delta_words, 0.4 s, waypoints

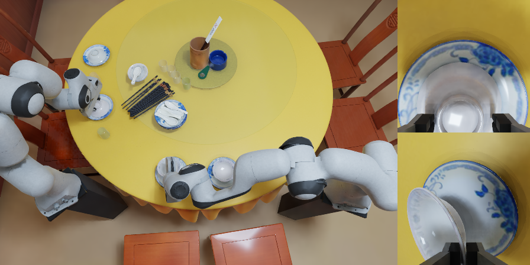R -155 1184 270, -27 88 38, 3 40 -91, 5. L -574 1207 680, 0 100 2, 21 -2 98, 55. Camera 1264, -1 92 39, 100 1 0

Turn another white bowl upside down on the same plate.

R right 5 up 13 near 1 tipnear 1 tipright 1 close 5 L down 1 tipaway 0 open 2
